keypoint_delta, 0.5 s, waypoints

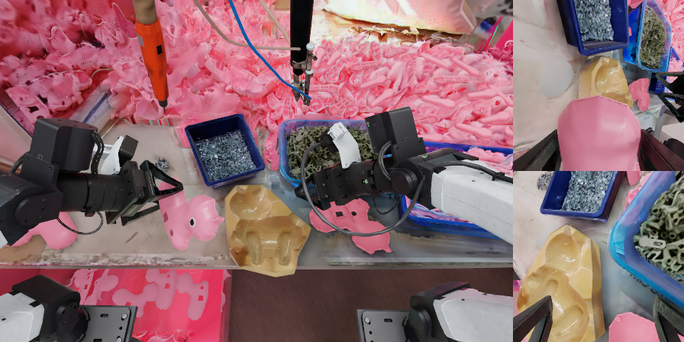R 111 539 340, -65 69 32, 71 40 58, 85. L -165 498 293, 66 66 36, 67 -73 11, 61. Camera 648, 0 82 57, 100 1 0

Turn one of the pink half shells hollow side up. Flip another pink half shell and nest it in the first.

R480477499467394484417443505 L531483513535417446581427516
